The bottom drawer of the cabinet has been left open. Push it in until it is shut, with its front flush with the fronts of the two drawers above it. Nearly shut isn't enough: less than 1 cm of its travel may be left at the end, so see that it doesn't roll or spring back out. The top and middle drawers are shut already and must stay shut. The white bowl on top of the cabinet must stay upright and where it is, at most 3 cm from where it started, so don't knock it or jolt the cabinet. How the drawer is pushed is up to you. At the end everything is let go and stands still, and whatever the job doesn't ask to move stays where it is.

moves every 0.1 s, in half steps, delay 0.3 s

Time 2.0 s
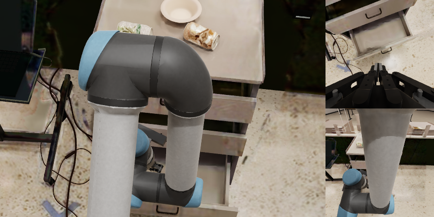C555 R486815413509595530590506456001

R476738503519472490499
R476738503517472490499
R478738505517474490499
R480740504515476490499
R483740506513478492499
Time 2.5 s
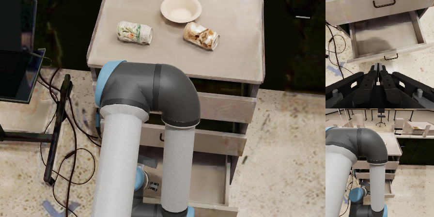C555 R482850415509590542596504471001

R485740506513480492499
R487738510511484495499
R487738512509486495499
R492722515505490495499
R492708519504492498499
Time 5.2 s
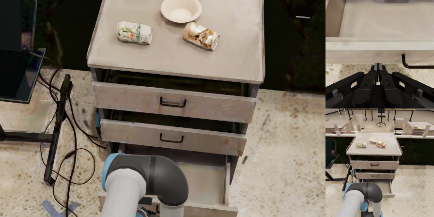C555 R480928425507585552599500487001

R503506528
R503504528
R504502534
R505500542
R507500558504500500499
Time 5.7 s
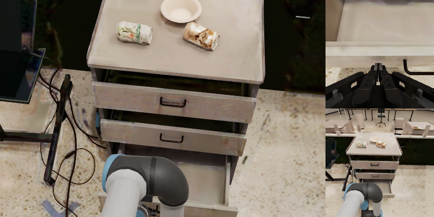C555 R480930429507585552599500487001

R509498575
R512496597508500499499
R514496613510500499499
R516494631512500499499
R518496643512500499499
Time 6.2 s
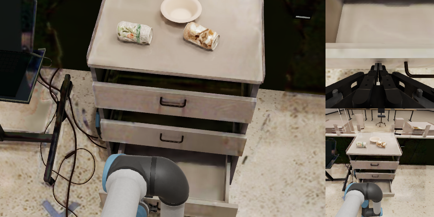C555 R481931435507585553599500487001

R519496651512500499499
R519496655512500499499
R519496649512500499499
R517496639510500499499
R515496619508500499499
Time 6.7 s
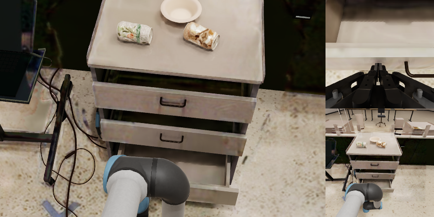C555 R484931455507582557599500487001

R513496601
R510496579
R508496564
R504488548
R503482538
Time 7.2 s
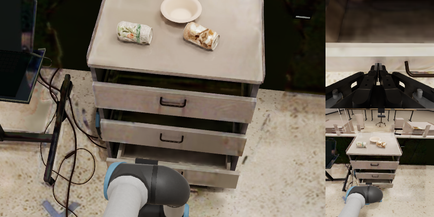C555 R486931473508579560599500487001

R502478530
R501476528
R501472528
R503472526
R503476524
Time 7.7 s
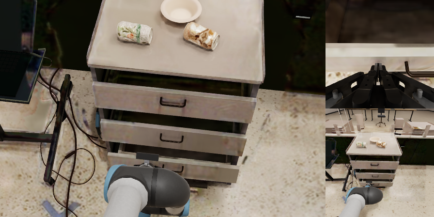C555 R487930478508580560599500487001

R502480520
R502484518
R502486516
R502486514
R502486514
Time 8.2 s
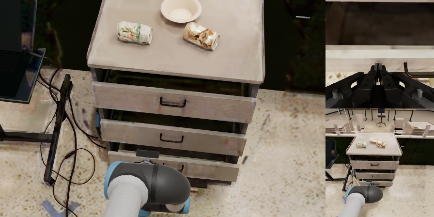C555 R487928479508580560599500487001

R501488512
R501490510
R501494508
R500496504
R500496504
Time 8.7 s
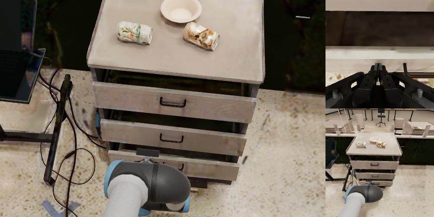C555 R487927480508579560599500487001

R499492488
R496486470
R491468441
R487456411
R484426387500500500540
R482400371500500500540
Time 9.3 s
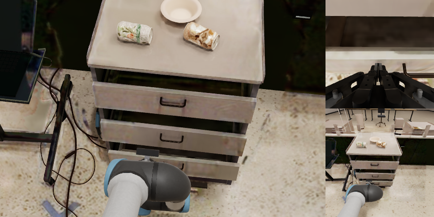C555 R487926479508579561599500487001

R483386379500500500540
R484382391498500500540
R487396413498500500540
R490414433498500500540
R492444455498500500540
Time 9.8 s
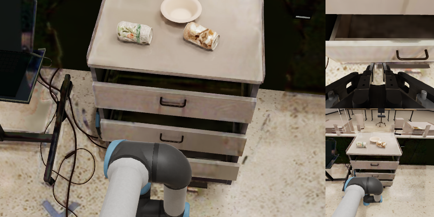C555 R485912464508578562599500487031

R494466470498500500540
R494484481500500500529
R494496487500500500515
R495502491
R497504490
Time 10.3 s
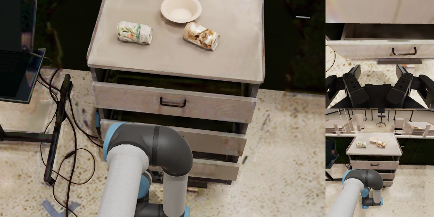C555 R484901456508579561599500487081

R497506492
R497506492
R499506492
R499506494
R500504496
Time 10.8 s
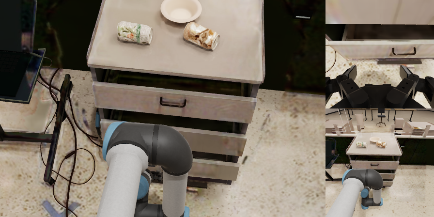C555 R484901456508578562599500487085

R500504498
hold
hold
hold
hold
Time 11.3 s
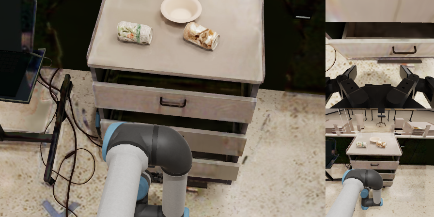C555 R483902455508579561599500487085

hold
hold
hold
hold
hold
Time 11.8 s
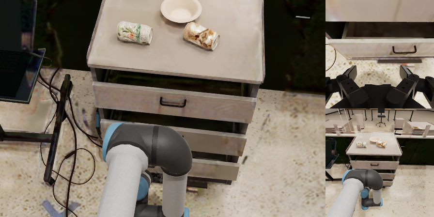C555 R483902455508579561599500487085

hold
hold
hold
hold
hold
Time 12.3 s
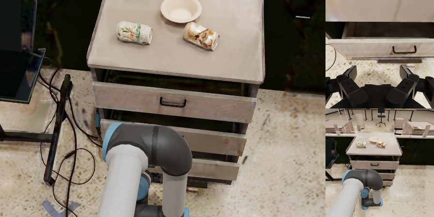C555 R483902455508579561599500487085

hold
hold
hold
hold
hold
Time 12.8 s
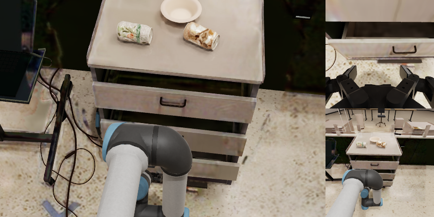C555 R483902455508579561599500487085

done
